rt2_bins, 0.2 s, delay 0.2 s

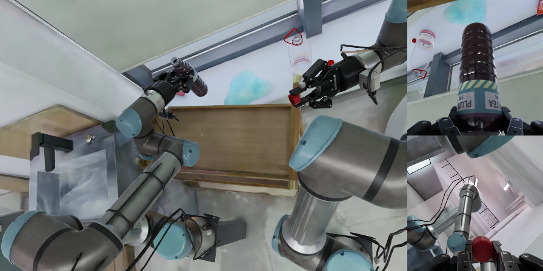R 420 -127 644, -52 81 27, 60 12 79, 30. L 573 262 541, 81 -21 -56, 25 97 0, 60. Camera 139 -187 1347, 23 39 -89, 11 -92 -37

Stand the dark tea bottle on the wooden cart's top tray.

0 128 128 128 128 128 128 255 128 128 128 128 128 128 195
